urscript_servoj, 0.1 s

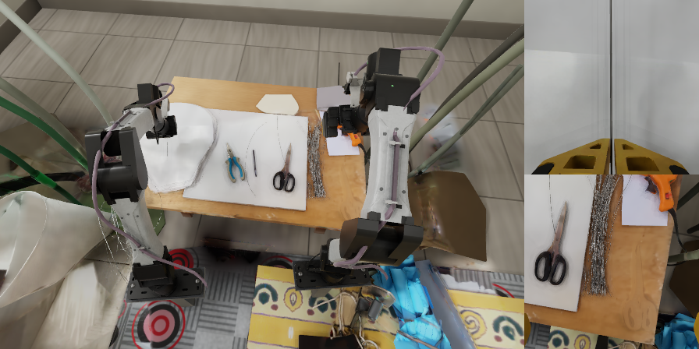R joints -13 77 97 -83 -5 -11, 276 -276 309, 45 -1 -89, -1 -100 0, 94. L joints 3 117 86 -29 0 0, 498 261 75, 49 3 -87, 5 -100 -1, 1. Camera -189 -33 878, 52 -2 -85, -6 -100 -1
servoj([-0.2229, 1.3443, 1.6897, -1.4534, -0.0908, -0.1877]) # right
rq_move(0) # right
servoj([0.0593, 2.0445, 1.4954, -0.5096, 0.0071, 0.0046]) # left
rq_move(252) # left

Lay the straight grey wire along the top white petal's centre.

servoj([0.0577, 2.1408, 1.5372, -0.5204, 0.0331, 0.0437]) # left
rq_move(255) # left
